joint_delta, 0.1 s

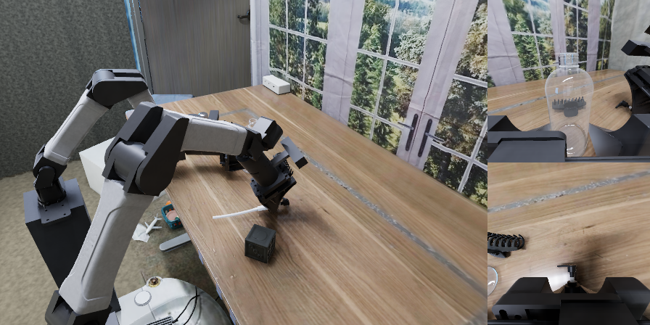R joints 20 128 99 -31 16 30, 493 -97 18, 54 -10 -83, -24 -97 -4, 28. L joints -9 134 62 72 23 0, 548 96 35, 84 -53 0, -53 -84 0, 74. Camera 97 -627 603, 42 71 -56, 86 -51 0

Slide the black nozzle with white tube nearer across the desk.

R508487477520496519518
